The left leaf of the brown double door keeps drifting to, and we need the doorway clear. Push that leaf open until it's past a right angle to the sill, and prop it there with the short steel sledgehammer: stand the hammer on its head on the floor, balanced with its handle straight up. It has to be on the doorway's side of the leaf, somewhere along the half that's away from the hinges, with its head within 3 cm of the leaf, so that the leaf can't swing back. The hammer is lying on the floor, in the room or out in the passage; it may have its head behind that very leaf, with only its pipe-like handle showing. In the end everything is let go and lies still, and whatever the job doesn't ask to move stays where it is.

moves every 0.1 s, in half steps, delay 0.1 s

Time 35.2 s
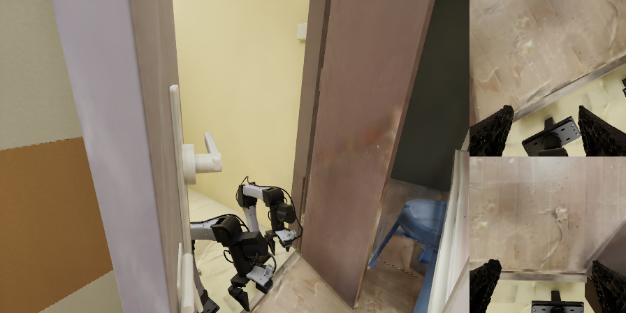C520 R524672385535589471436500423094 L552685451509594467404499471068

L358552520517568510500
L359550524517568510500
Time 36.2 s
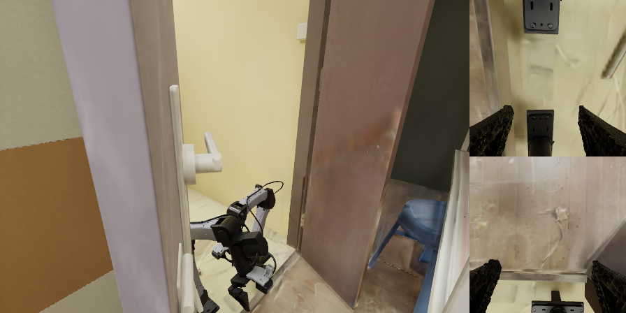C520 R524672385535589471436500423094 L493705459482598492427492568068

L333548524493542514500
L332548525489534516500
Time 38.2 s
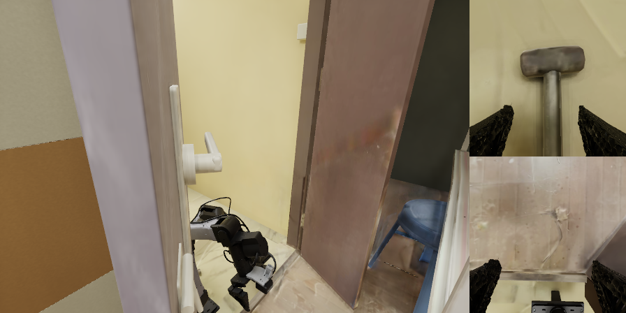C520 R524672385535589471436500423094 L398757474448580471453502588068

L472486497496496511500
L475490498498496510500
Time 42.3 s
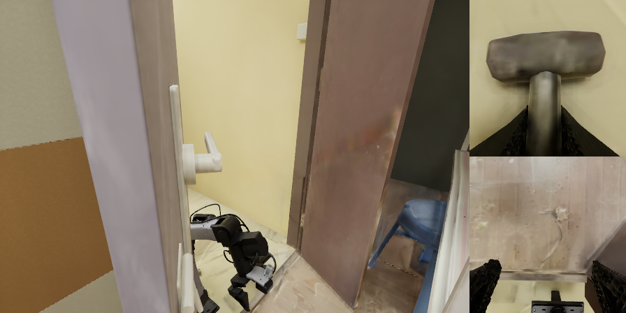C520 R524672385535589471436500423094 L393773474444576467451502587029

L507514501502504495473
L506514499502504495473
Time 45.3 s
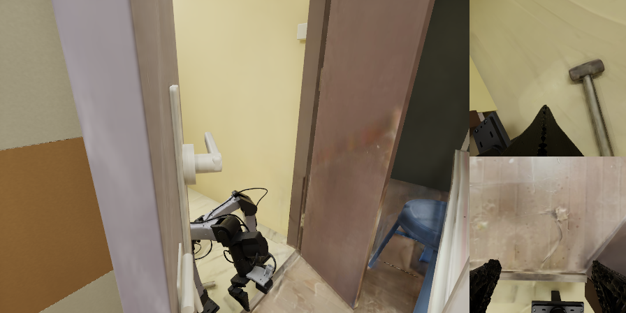C520 R524672385535589471436500423094 L423716455443574465488535593000

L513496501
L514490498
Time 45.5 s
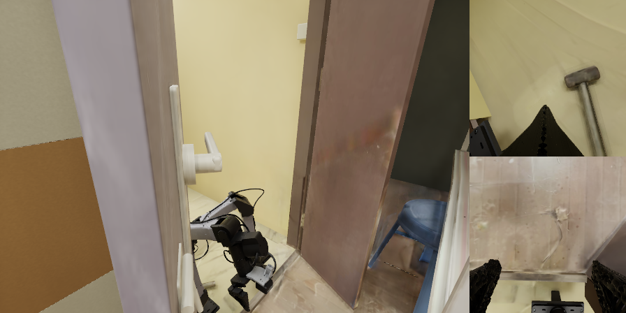C520 R524672385535589471436500423094 L421718456442574466488534593000

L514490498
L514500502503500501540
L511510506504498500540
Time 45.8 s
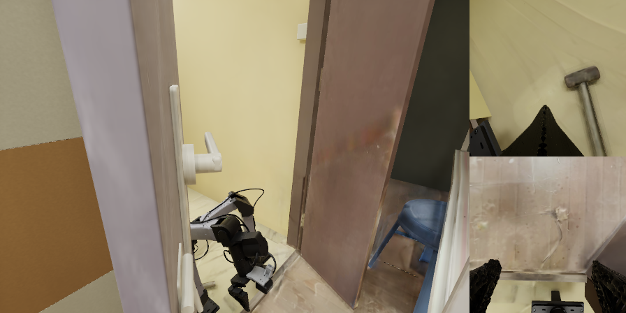C520 R524672385535589471436500423094 L421718456442574466488534593007

L507540516513496501540
L506570528522492499529
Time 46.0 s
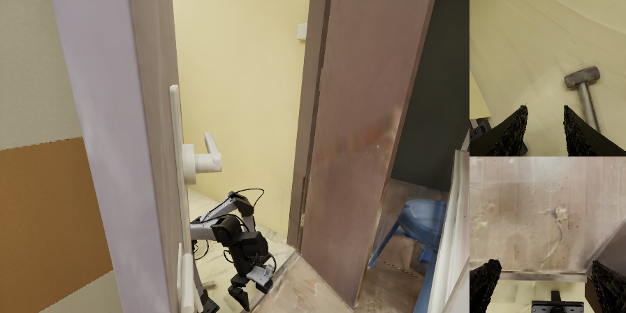C520 R524672385535589471436500423094 L421718456442574466488534593039

L502608539530490500521
L498630549537488499507
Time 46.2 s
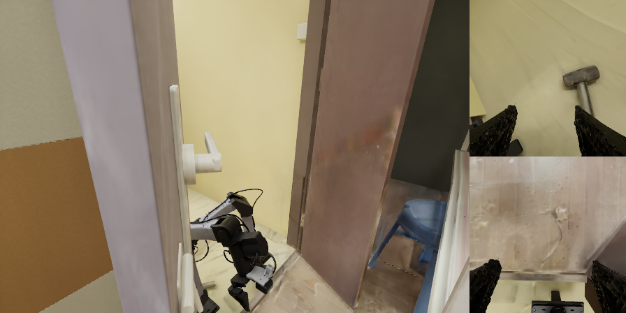C520 R524672385535589471436500423094 L421720456443575466486531594061

L491630559539486504500
L485622559541484508500
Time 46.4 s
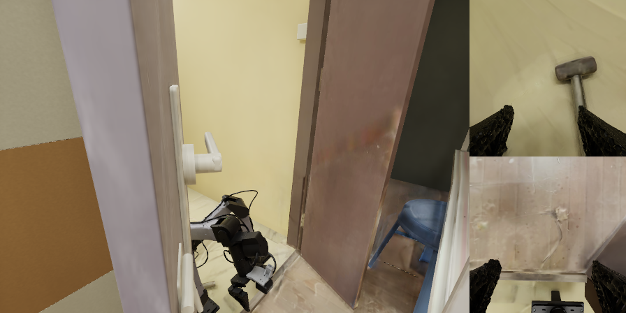C520 R524672385535589471436500423094 L422734459447580470482523595067

L479606547539482513500
L475596531536480517500
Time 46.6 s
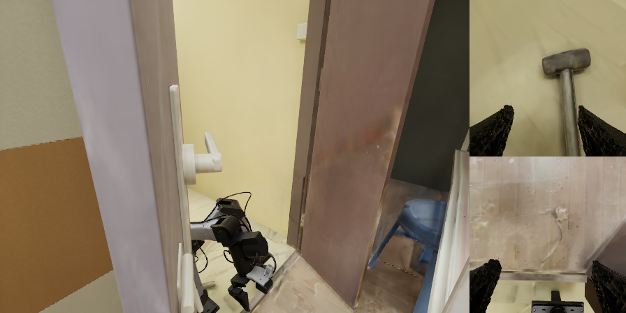C520 R524672385535589471436500423094 L421745462449582475478515596067

L473584519526486515500
L473578512518492512500
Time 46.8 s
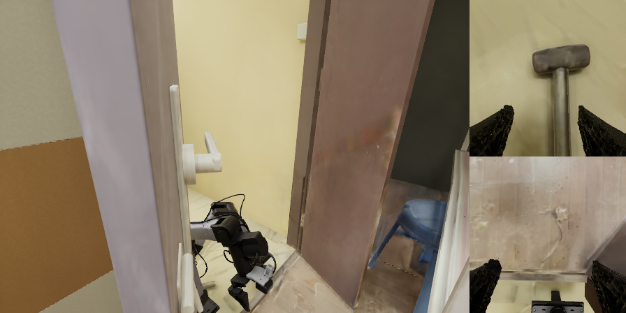C520 R524672385535589471436500423094 L419753464449583478472508596067

L474564510511498510500
L469550505508500512500
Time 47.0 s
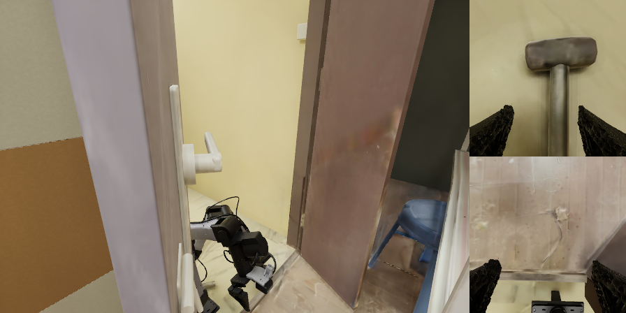C520 R524672385535589471436500423094 L419761464450584479469505595067

L464528503506502513500
L463516501504502514500
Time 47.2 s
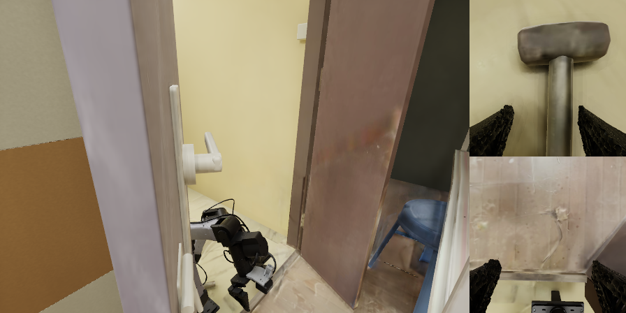C520 R524672385535589471436500423094 L418767464450584480469504595067

L469508503503502512500
L476508504504502509500
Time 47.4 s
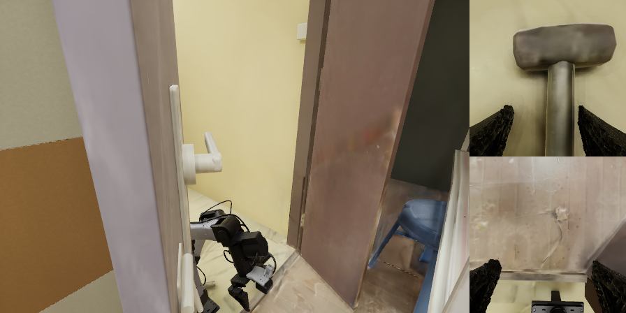C520 R524672385535589471436500423094 L416769464449583479468504595067

L483510506505502506500
L485512507505502506500
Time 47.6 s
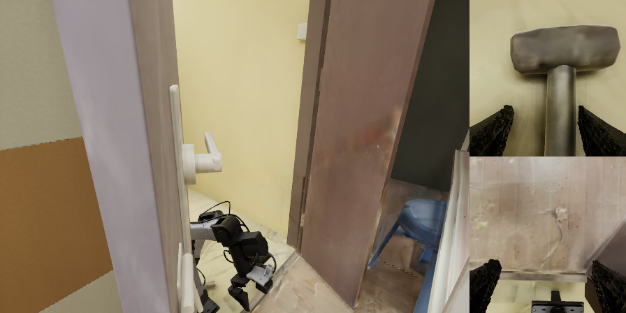C520 R524672385535589471436500423094 L415771463448583479468504595067

L491512509506504504500
L495512509506504504500
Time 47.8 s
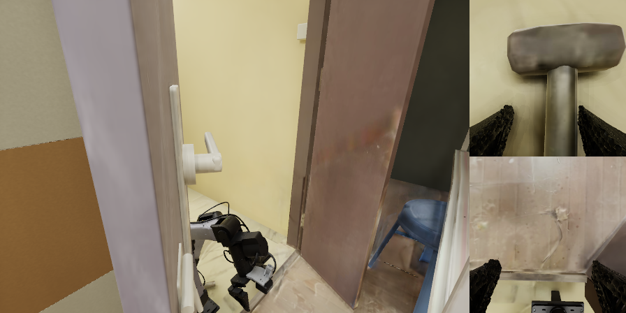C520 R524672385535589471436500423094 L415772463448583479468504595067

L493504510506504504460
L495502509506504504460
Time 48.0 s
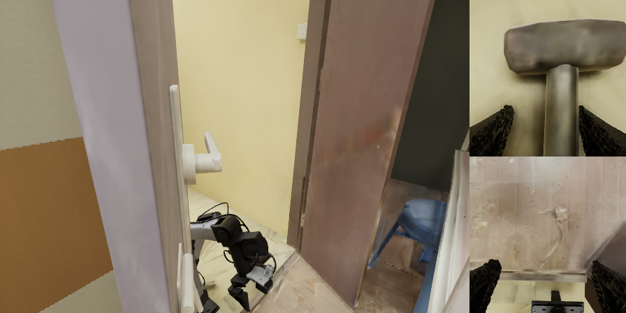C520 R524672385535589471436500423094 L415773463448583479468504595068

L499502507505502502460
L501500497503500501472
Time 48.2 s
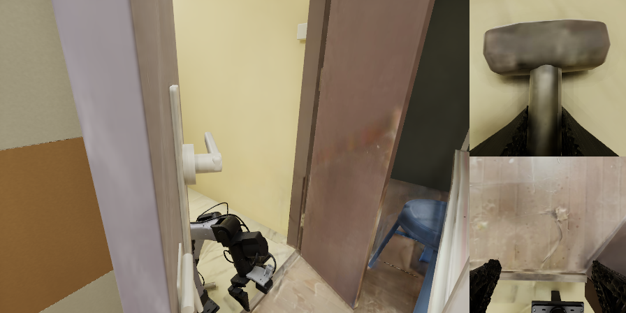C520 R524672385535589471436500423094 L414773466447583483471501596028

L501500497503500501473
L501500497503500501473
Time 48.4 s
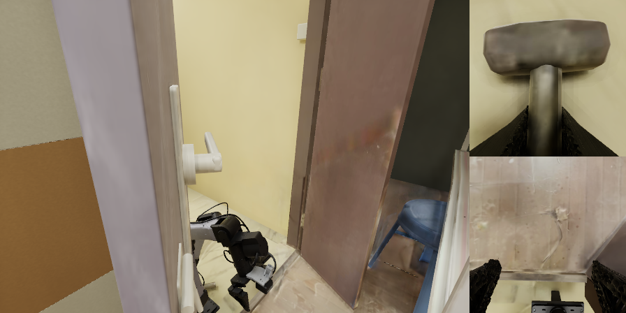C520 R524672385535589471436500423094 L414773466447583483471501596028

L501500497503500501473
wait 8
L467446486495498522490
L434392475488498542490
L407338465482500558490
L383284454476500574490
L388258451472504574490
L396230448469506573490
L421214446467512563490
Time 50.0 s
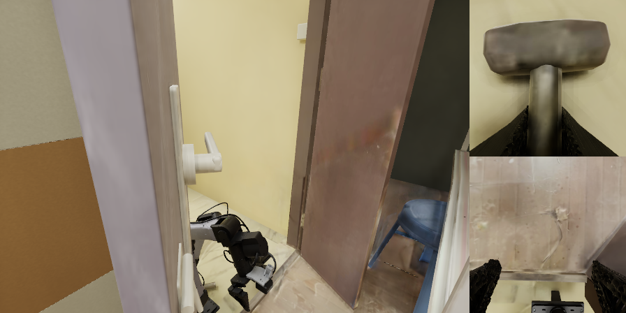C520 R524672385535589471436500423094 L414773466447583483471502596028

L444202444465516555490
L479210444464522542490
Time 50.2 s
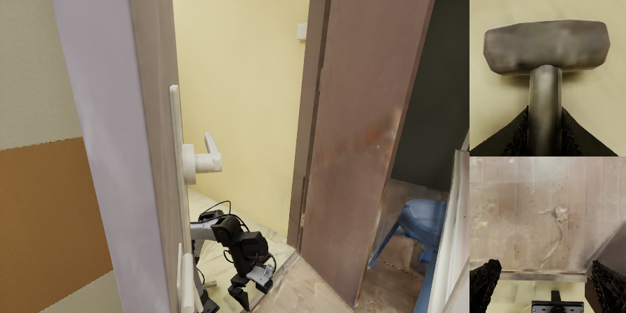C520 R524672385535589471436500423094 L416768465449584483474504597028

L510232449463528530490
L539250456462532519490
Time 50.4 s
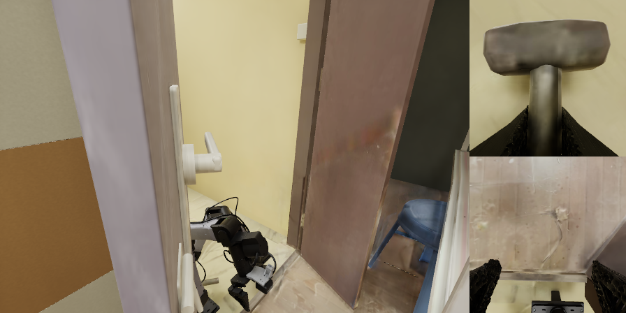C520 R524672385535589471436500423094 L420757462450584481478509597028

L558270463464536512490
L574286469465540509490
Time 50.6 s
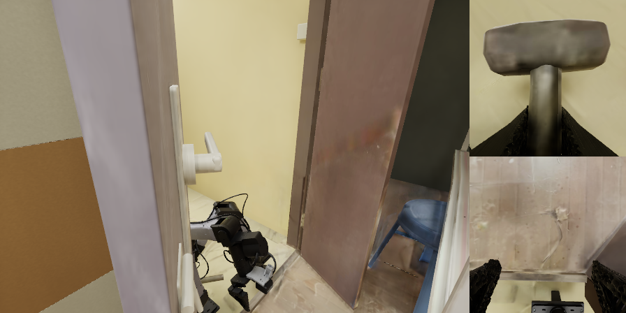C520 R524672385535589471436500423094 L427748460454587480485514598028

L583296469464540507490
L591304468464542507490
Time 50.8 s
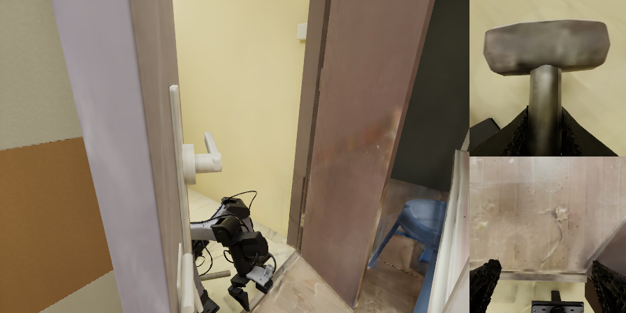C520 R524672385535589471436500423094 L437740459461590481495519598028

L596316470463540506490
L609332469464540503490
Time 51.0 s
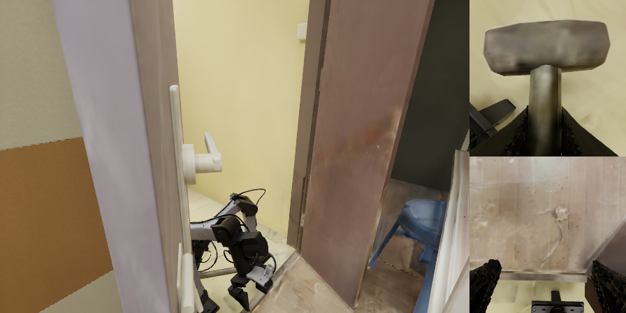C520 R524672385535589471436500423094 L448733457466592481505522597028

L620348468464538498490
L635370468467532491490
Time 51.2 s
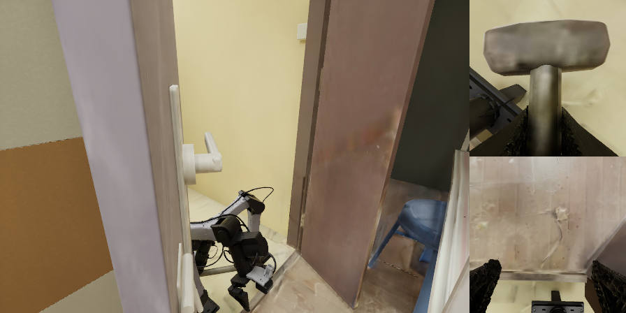C520 R524672385535589471436500423094 L458725455470593479515526596028

L647388467468528483490
L659408468473520475490
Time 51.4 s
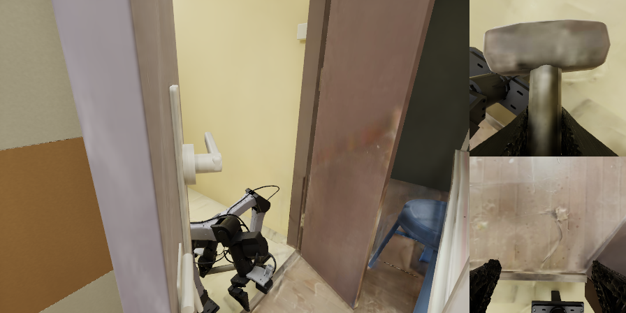C520 R524672385535589471436500423094 L470720453476595478522527594028

L670422470476514467490
L678436473484506459490
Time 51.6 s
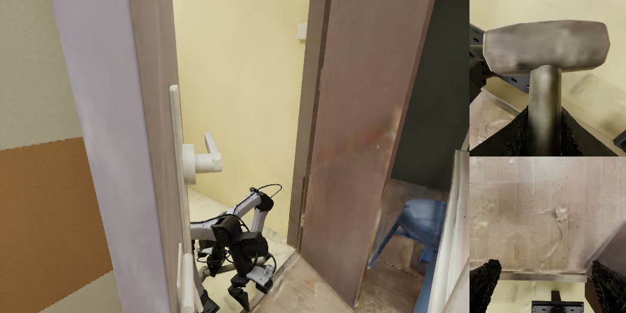C520 R524672385535589471436500423094 L483717451486596478528525593028

L685444478488500453490
L689448486494494448490
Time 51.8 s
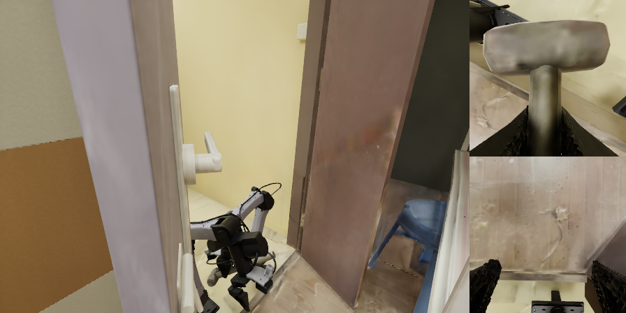C520 R524672385535589471436500423094 L497716449499598478529521593028

L691448491499490444490
L693446499505484443490
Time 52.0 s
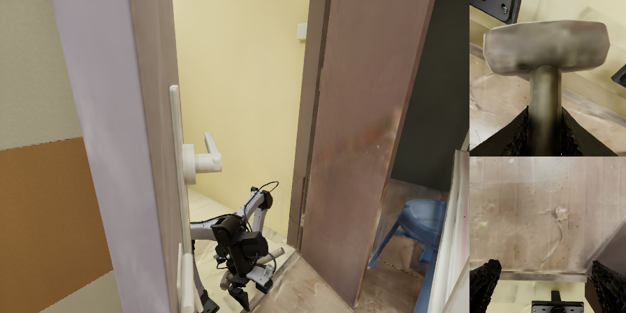C520 R524672385535589471436500423094 L511716447513597481528514595028

L695444505510480439490
L695444509515476436490
